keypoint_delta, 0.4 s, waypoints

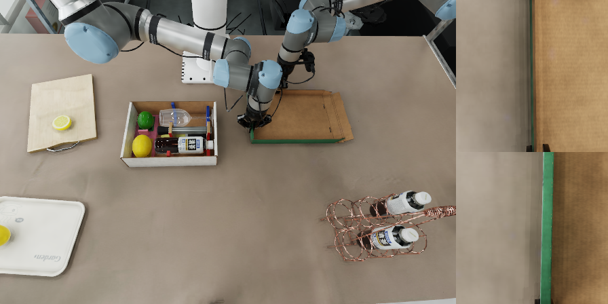R 135 779 479, -1 100 0, 100 1 5, 10. L 255 761 671, 0 100 -7, 4 -7 -100, 13. Camera 799, 5 90 43, 100 -5 0

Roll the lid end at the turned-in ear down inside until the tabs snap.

R501499502509501499490501498 L511445501501498477499501522
